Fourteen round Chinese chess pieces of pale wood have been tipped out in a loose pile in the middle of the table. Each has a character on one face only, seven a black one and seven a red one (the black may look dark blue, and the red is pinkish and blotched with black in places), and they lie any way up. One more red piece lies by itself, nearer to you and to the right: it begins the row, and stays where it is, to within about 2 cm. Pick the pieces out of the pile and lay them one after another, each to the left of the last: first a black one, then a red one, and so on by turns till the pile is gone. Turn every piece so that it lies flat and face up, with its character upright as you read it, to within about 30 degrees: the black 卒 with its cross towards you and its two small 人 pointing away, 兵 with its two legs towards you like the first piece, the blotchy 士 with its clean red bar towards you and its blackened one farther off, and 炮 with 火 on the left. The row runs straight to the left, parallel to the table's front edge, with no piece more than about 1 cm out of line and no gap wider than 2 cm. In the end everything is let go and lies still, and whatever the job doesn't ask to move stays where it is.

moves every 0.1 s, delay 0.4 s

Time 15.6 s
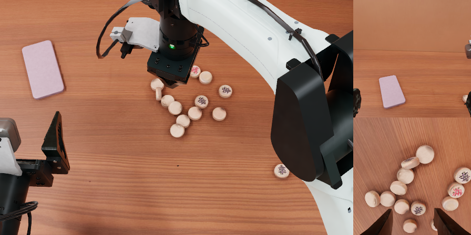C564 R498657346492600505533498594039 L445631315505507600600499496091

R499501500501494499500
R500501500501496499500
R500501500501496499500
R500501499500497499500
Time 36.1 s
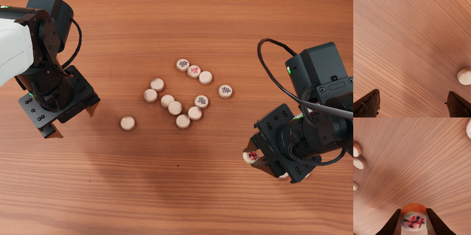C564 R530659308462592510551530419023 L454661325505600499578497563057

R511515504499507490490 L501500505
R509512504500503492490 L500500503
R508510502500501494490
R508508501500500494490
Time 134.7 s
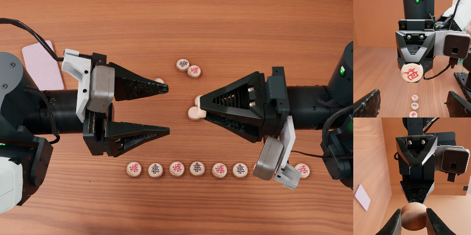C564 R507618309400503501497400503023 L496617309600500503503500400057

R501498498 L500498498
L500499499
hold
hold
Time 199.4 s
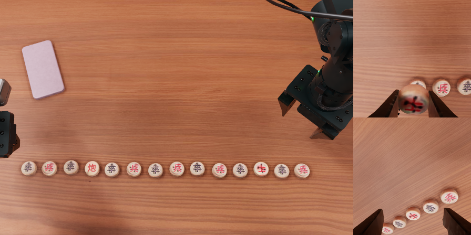C564 R553660324491600499576506435057 L425664316508597521600491503023

R501499508501497498500 L505514489493500499490
R500500506 L507512490494500497490
R500500503 L507511491495501497490
L507509492496501497490
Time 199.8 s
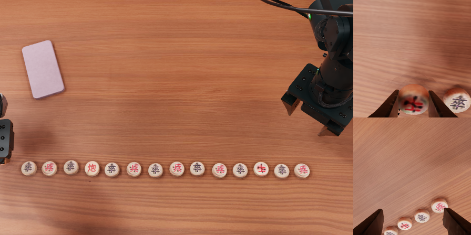C564 R556661325498600499578501437057 L419674313498600505599501510023

L506506493497501498490
L506505493497501498490
L506505494497501498490
L506505494497501498490
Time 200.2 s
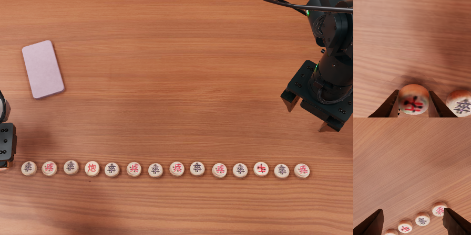C564 R556661326499600499579500439057 L419676312499600501599501510023

L506505494497501498490
L505504494
L504503495
L503503496
L503503496
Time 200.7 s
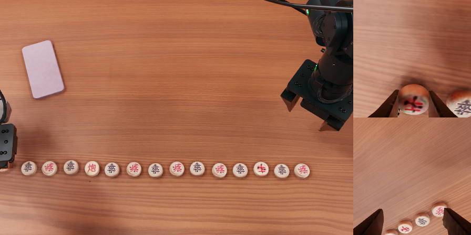C564 R556660327499600500579500439057 L420677312499600500599501510023

L503502496
L502501498
hold
hold
hold
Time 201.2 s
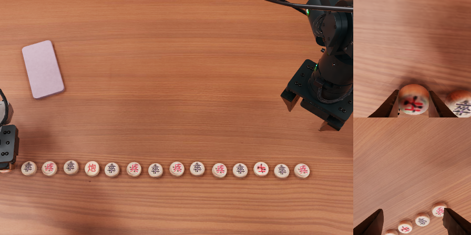C564 R556660327499600500579500439057 L420678311500600499600500510023

L500501499
L500502499
L500502500500500500514
L499501501500500500510
L499501501500500500508
hold
L497489506505500502500
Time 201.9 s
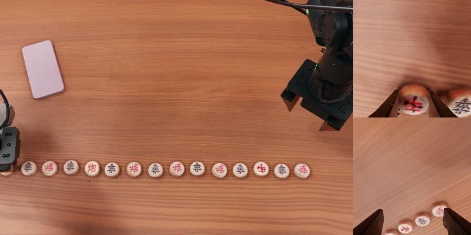C564 R556660327499600499579500439057 L421678310501600498600499510023

L496478509509500504500
L499456515507502503533
L503437520503504502533
L501437528503505502520
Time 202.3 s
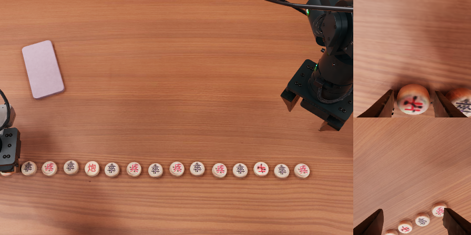C564 R556660327499600499579500439057 L421679310501600497600499510033

L497443532506504503505
L496463521506502503500
L496478516506501503500
L496487510505500502500
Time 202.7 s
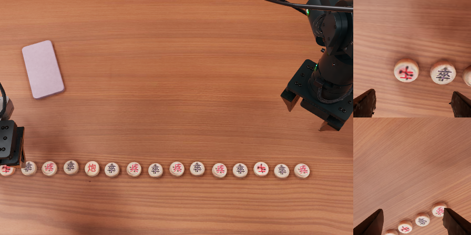C564 R556660327499600499579500439057 L423670309502600494600498507065

L496488509504500502500
L496488509505500502500
L496488510505500502500
L496491508504500502500
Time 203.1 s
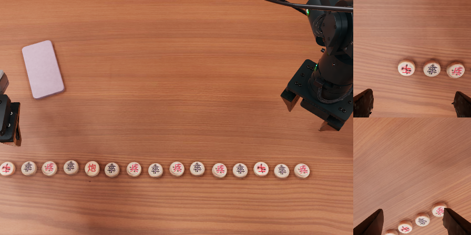C564 R556660327499600499579500439057 L423659315502600495600499504069

L497493505503500502500
L498495502
L499496501
L499498501
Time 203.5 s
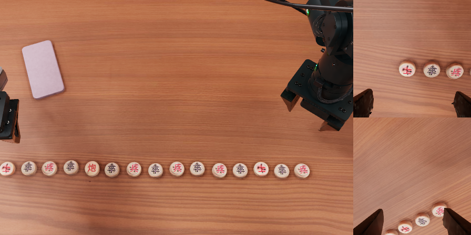C564 R556660327499600499579500439057 L423657316501600497600499504069

hold
hold
hold
hold
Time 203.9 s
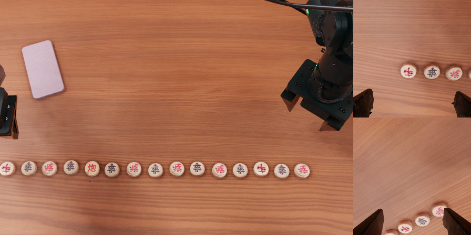C564 R556660327499600499579500439057 L423656317500600499600500504069

hold
hold
hold
hold
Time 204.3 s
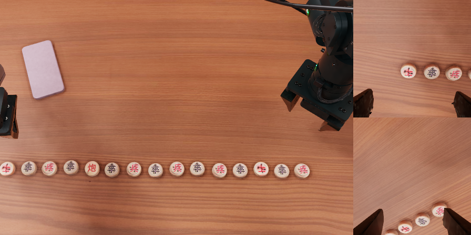C564 R556660327499600499579500439057 L423656317500600499600500504069

hold
hold
hold
hold
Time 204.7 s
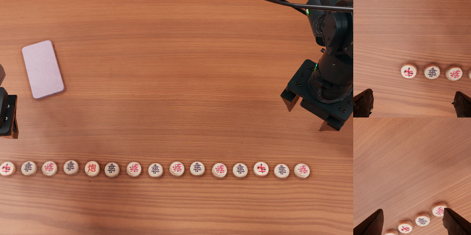C564 R556660327499600499579500439057 L423656317500600499600500504069

hold
hold
hold
hold
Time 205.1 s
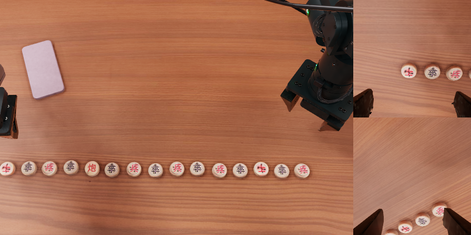C564 R556660327499600499579500439057 L423656317500600499600500504069

done
